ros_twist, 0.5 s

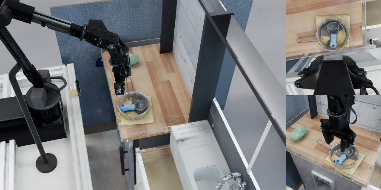R 215 -45 115, 3 0 -100, -18 -98 0, 42. Camera 121 -704 814, 16 65 -75, 97 -24 0

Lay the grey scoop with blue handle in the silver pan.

twist: {linear: {x: -0.009, y: 0.000, z: 0.009}, angular: {x: 0.00, y: 0.00, z: -0.02}}
gripper: {position: 0.045}
